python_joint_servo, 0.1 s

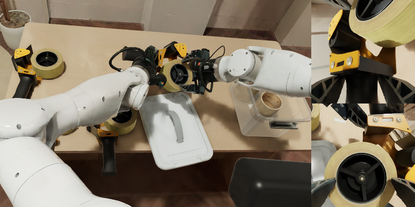R joints 16 -71 -50 -72 68 -2 15, 600 -12 153, 44 52 -73, 87 -5 49, 85. L joints 21 -48 5 -85 9 24 -1, 645 102 167, 88 -30 -37, -33 18 -93, 44. Camera -33 203 853, 57 -14 -81, 0 -99 17
right.servo_j([0.273, -1.240, -0.879, -1.254, 1.190, -0.040, 0.262])
right.gripper.move(0.085)
left.servo_j([0.361, -0.843, 0.083, -1.476, 0.155, 0.424, -0.015])
left.gripper.move(0.044)

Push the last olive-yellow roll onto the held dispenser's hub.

right.servo_j([0.298, -1.229, -0.881, -1.275, 1.194, -0.023, 0.284])
left.servo_j([0.362, -0.842, 0.082, -1.478, 0.154, 0.417, -0.009])
left.gripper.move(0.000)
